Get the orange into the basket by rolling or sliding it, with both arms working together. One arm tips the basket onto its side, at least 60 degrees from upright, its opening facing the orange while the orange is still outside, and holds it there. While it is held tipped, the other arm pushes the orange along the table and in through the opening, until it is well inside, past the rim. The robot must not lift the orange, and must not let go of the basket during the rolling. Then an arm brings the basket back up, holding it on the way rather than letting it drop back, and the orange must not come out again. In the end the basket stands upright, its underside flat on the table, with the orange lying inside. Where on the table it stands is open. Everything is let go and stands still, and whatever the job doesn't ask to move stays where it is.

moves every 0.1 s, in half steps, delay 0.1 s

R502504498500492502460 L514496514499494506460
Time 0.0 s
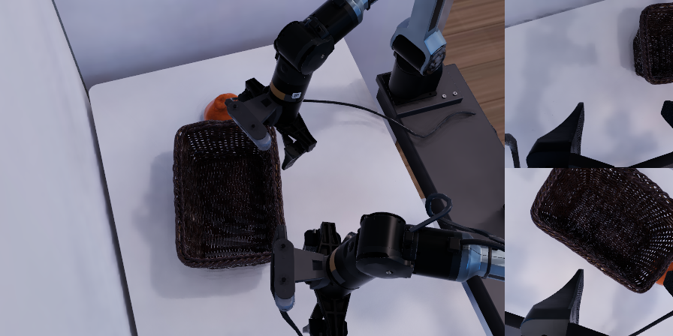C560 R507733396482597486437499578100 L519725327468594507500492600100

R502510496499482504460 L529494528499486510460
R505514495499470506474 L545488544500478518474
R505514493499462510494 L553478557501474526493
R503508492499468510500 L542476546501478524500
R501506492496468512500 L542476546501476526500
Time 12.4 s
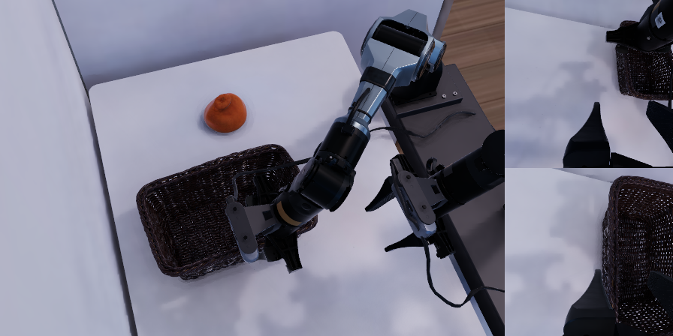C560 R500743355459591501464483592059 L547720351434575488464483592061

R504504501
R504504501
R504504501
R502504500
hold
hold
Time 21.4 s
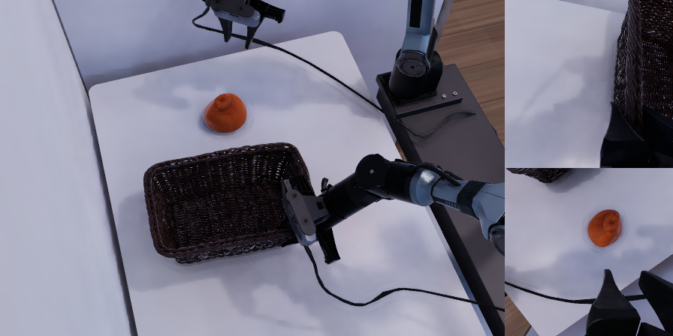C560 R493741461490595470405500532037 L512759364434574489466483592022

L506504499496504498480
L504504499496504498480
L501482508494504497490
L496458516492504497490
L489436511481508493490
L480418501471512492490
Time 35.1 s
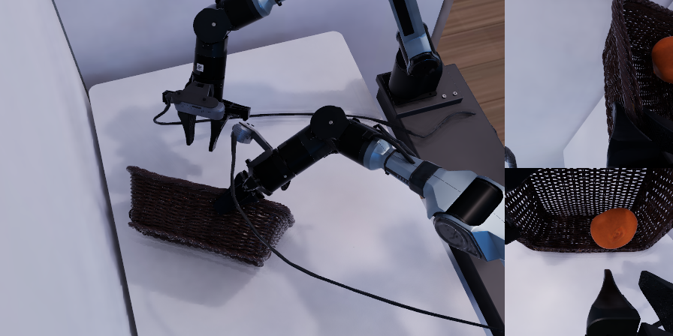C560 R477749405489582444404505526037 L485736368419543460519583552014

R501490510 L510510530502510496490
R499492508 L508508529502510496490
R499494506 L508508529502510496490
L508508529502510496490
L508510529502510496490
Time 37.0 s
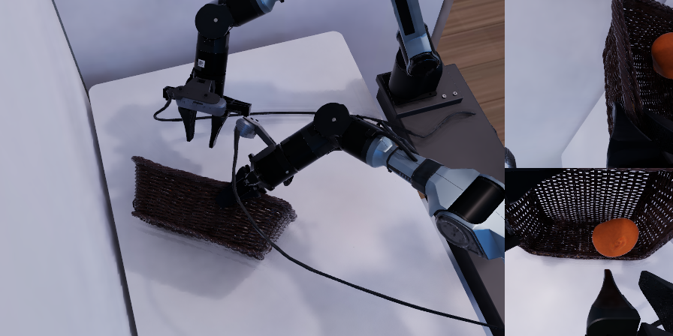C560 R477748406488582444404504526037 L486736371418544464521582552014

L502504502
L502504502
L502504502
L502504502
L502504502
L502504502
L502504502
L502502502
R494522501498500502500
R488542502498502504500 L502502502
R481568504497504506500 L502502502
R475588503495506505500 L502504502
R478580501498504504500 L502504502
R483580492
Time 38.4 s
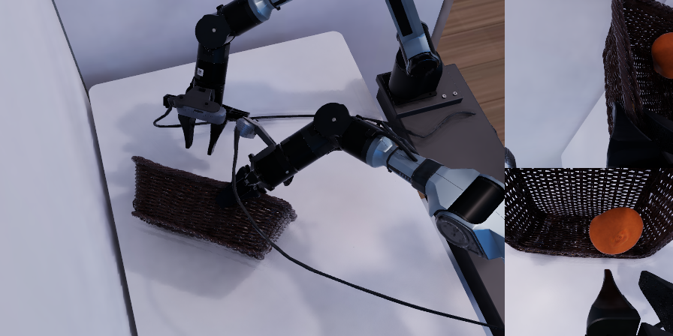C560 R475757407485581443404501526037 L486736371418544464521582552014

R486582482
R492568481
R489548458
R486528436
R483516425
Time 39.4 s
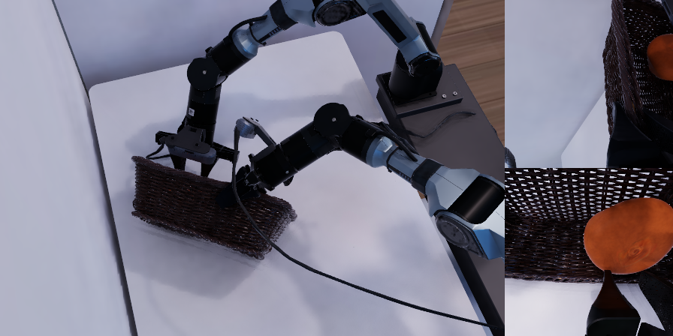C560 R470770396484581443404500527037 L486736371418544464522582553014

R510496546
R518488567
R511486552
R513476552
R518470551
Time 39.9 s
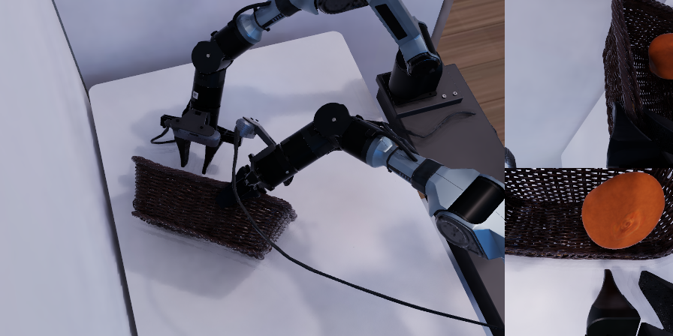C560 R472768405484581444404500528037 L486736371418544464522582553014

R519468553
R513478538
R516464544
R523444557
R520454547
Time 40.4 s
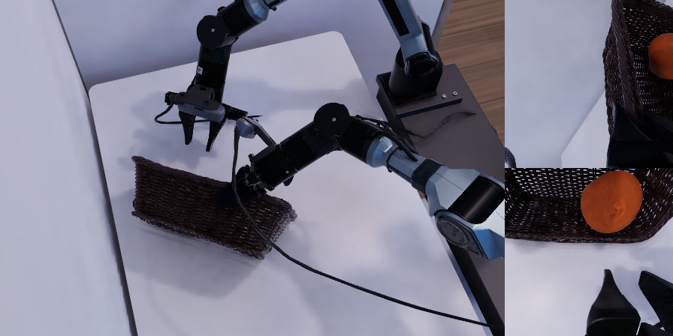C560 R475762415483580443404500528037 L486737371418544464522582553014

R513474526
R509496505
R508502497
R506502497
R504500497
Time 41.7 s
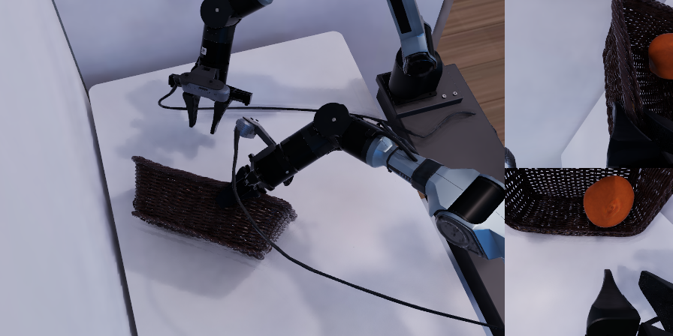C560 R476757420484580442404501528037 L486737371418545464522582553014

L495484459532498490490
L492478438540494489490
L488478422548490490490
L487482414556482491490
L487486412558480491490
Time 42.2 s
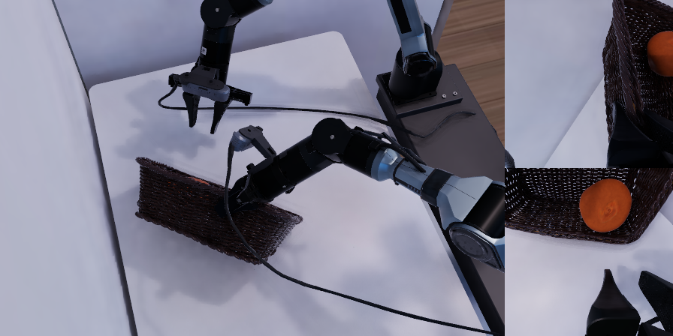C560 R476757420484580442404500528037 L486737367422558479534568565014

L489490412558478491490
L491494416554480489490
L488498418552482489490
L488502420550484488490
L488504420550484488490
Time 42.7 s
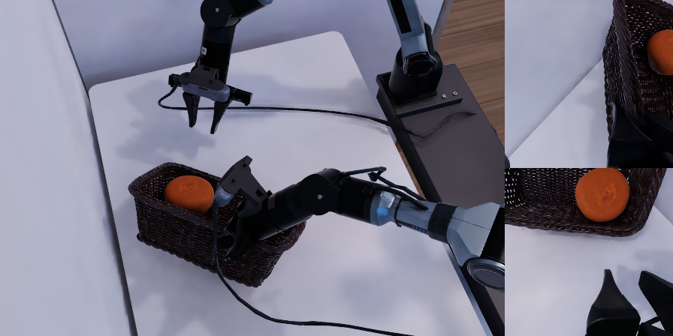C560 R476757420484580442404500528037 L484742355430572501539537584014

L490512420550482486490
L490518422550480484490
L493524429546482484490
L496526441542486485490
L496520451532490486490
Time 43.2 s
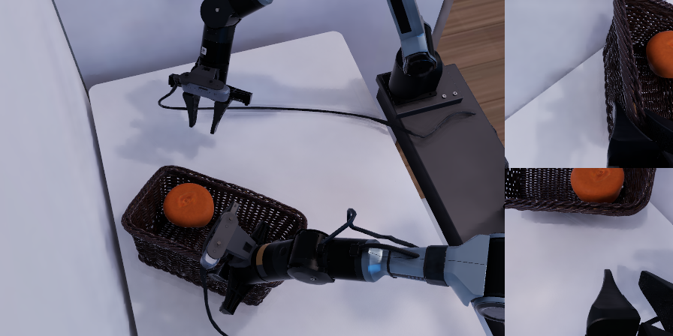C560 R476757420484580442404500528037 L483750345437574523538503593014

L497516461526492489490
L498512471519494490490
L499508476515496492490
L499506478511498493490
L501502478509500493490
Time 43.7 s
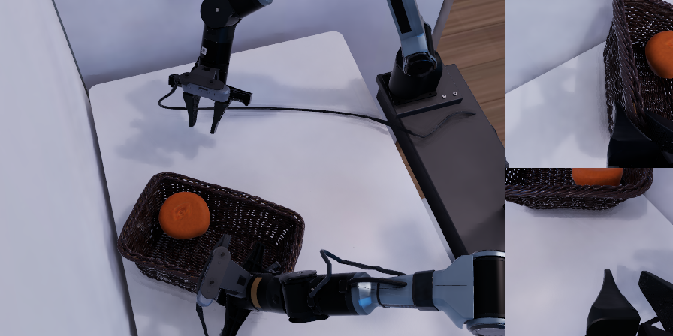C560 R476757420484580442404500528037 L483756341440573533533485593014

L501500480509502495490
L501500480507502495490
L501500480507504495490
L502494482502504496490
L502488484
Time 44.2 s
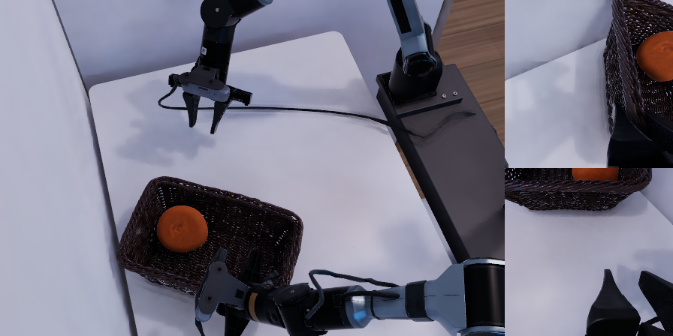C560 R476757420484580442404500528037 L483760339442572538531476592014

L502486486
L502484486496506499490
L502484486496506499490
L502484486496504499490
L502484486496504499490
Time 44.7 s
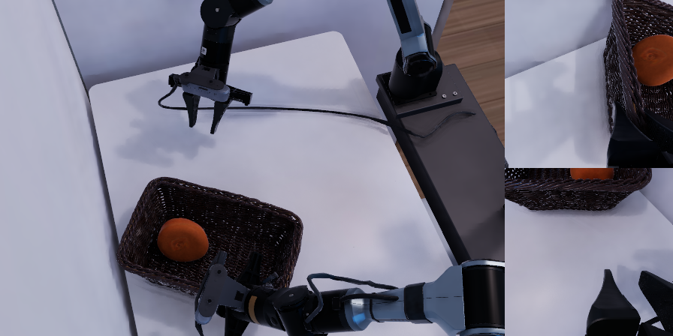C560 R476757420484580442404500528037 L483760339442571539531475592014

L502484486496504499490
L502484486496504499490
L500484486496506499490
L500482486496506499490
L500482486496506499490
L500482486496506499490
L500482486496506499490
L500482486496506499540
L500482486496506499540
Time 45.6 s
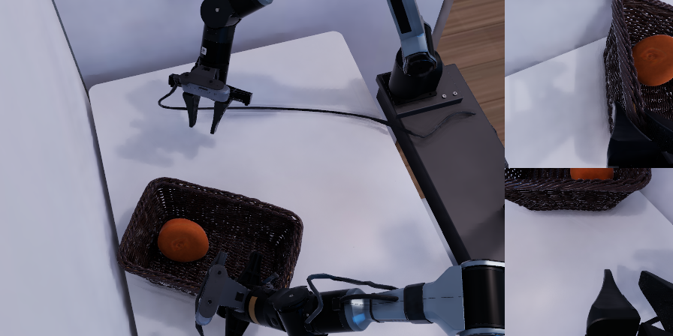C560 R476757420484580442404500528037 L483761339442572539531476592018

L498476486498502500538
L494470485502496500519
L494468485504494499506
L494470487506492499500
L491470489506492501500
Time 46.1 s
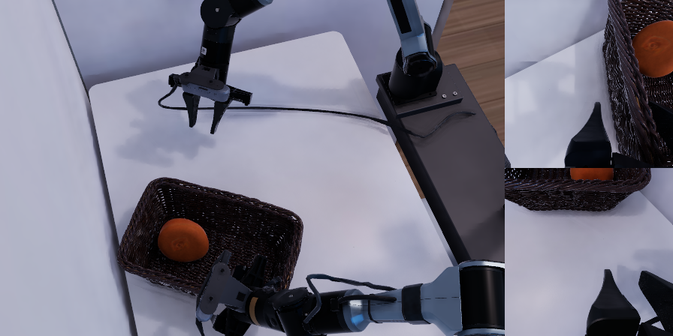C560 R476757420484580442404500528037 L484763339445574539537480591060

L487468492505492505500
L489452489503494506500
L496440485503496506500
L509428479
L519420474
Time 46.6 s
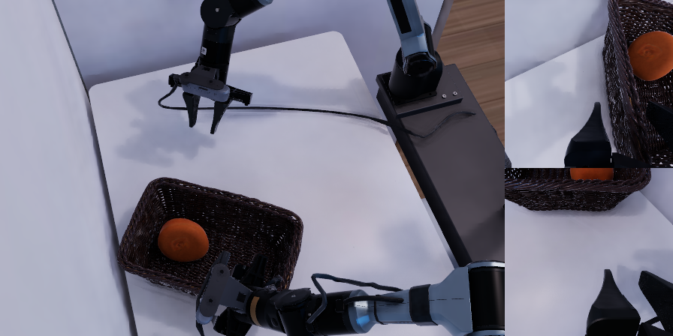C560 R476757420484580442404500528037 L485757337444573539534477591060

L528418469
L534422468
L529454478
L520484488
L510504497
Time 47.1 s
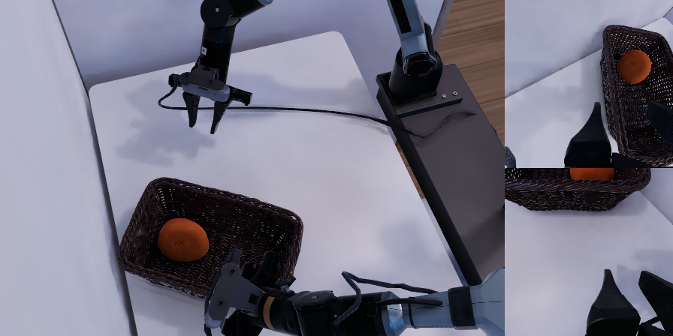C560 R476757420484580442404500528037 L488740331442572539534478591060

L508510501
L506508501
L504506501
L502504502
hold
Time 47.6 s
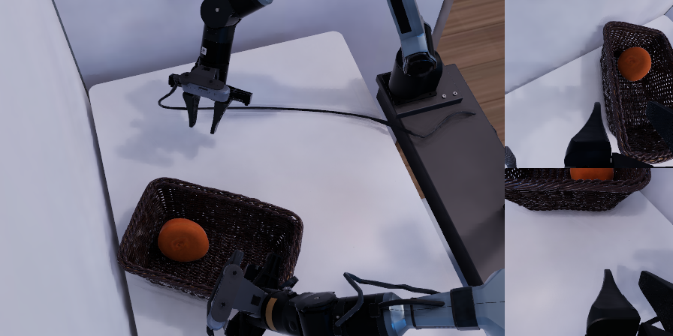C560 R476757420484580442404500528037 L489741331443573539534477591060

hold
hold
hold
hold
hold
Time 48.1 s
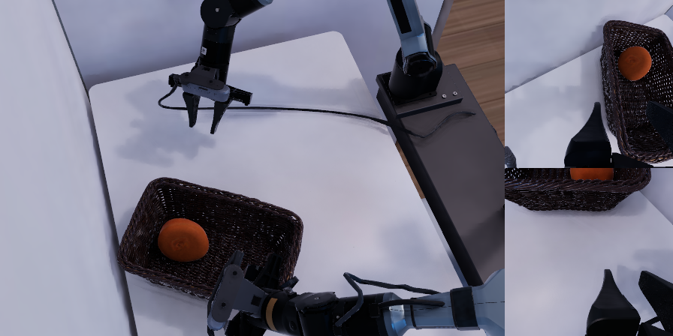C560 R476757420484580442404500528037 L489742331444573539534477591060

hold
hold
hold
hold
hold
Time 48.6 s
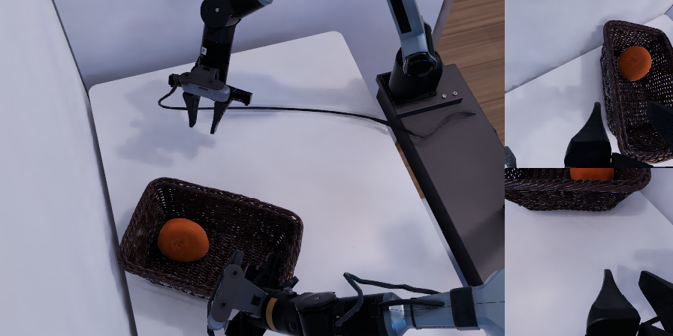C560 R476757420484580442404500528037 L489742331444573539534477591060

hold
hold
hold
hold
hold
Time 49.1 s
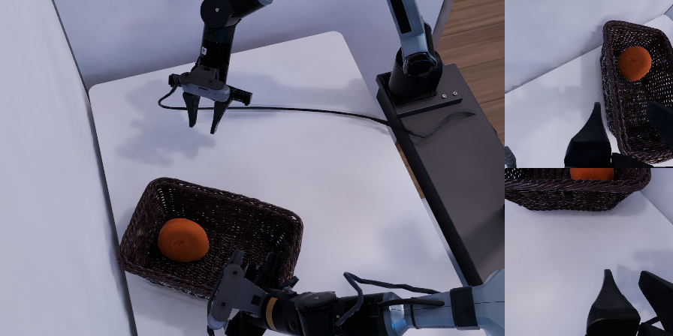C560 R476757420484580442404500528037 L489742331444573539534477591060

done
